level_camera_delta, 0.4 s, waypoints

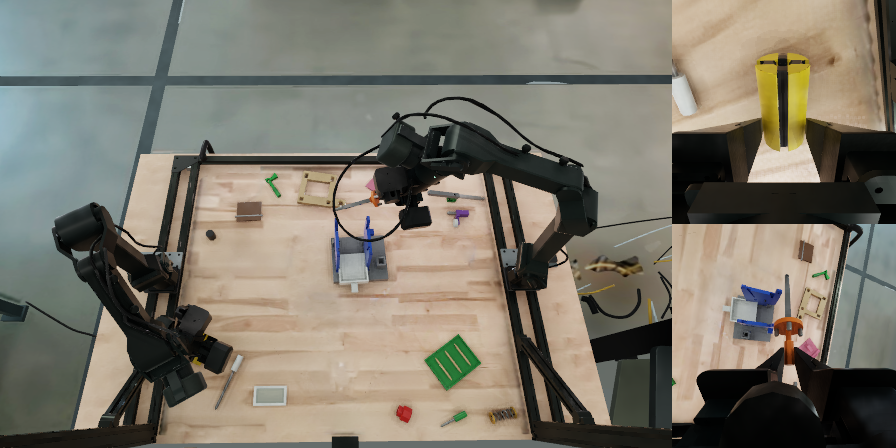R 127 760 423, -34 93 17, -18 -24 95, 11. L -309 988 145, 10 97 24, -92 0 39, 35. Camera 1027, 1 91 42, 100 -1 0

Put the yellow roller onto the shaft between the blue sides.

R501499500500501500489 L571416517510518498465
